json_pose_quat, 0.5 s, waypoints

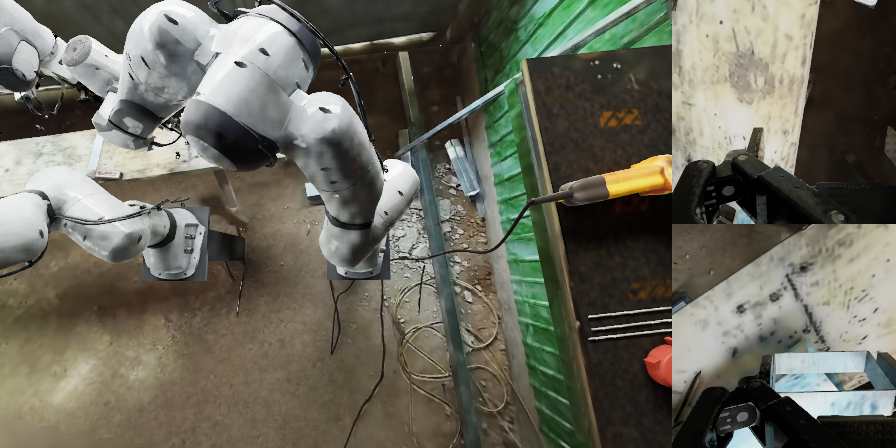R 290 263 98, 0 1 -100, 37 93 1, 76. L 366 427 147, 0 1 -100, 96 27 0, 88. Camera -96 -218 946, 12 0 -99, 0 -100 0
{"right": {"position": [0.290, 0.263, 0.098], "rotation": [0.003, -0.189, -0.982, -0.004], "gripper": 0.076}, "left": {"position": [0.366, 0.427, 0.147], "rotation": [0.005, -0.603, -0.797, -0.003], "gripper": 0.088}}

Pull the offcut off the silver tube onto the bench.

{"right": {"position": [0.285, 0.364, 0.091], "rotation": [-0.002, -0.398, -0.918, 0.002], "gripper": 0.036}, "left": {"position": [0.363, 0.527, 0.171], "rotation": [0.005, -0.606, -0.796, -0.003]}}
